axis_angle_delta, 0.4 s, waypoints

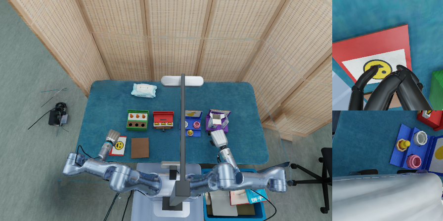R 303 -246 170, 23 44 -87, 89 27 38, 32, tips -8 96 115, -25 121 141, -25 80 84, -39 82 69, -57 80 62. L 312 401 29, -7 -24 -97, 96 -27 0, 33, tips 27 92 116, 56 119 141, 46 80 85, 53 84 62, 67 80 48. Camera -134 30 1366, 47 1 -88, 3 -100 0

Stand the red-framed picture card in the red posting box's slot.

right position: 0.0 0.0 0.0; gripper: 3.7; thumb: 0.0 0.0 -0.1; index: 0.0 0.0 0.0; ring: 0.0 0.0 0.0
left position: -0.2 -0.1 -0.5; rotation: -0.93 0.11 0.36 0.1; gripper: 3.9; thumb: 0.0 0.0 0.0
